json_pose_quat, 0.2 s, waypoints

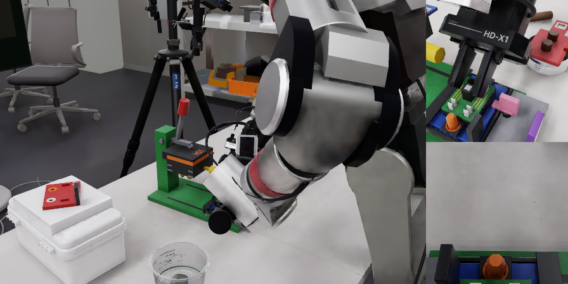R 221 34 71, -7 82 -56, 100 8 0, 22. L 112 139 159, 49 -77 -42, -84 -54 0, 61. Camera -308 795 590, 56 -73 -39, -79 -61 0
{"right": {"position": [0.221, 0.034, 0.071], "rotation": [0.344, -0.599, -0.651, -0.315], "gripper": 0.022}, "left": {"position": [0.112, 0.139, 0.159], "rotation": [0.260, 0.739, -0.404, 0.472], "gripper": 0.061}}

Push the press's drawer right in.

{"right": {"position": [0.221, 0.013, 0.084], "rotation": [0.345, -0.600, -0.651, -0.313], "gripper": 0.021}, "left": {"position": [0.112, 0.138, 0.159], "rotation": [0.260, 0.739, -0.405, 0.472]}}
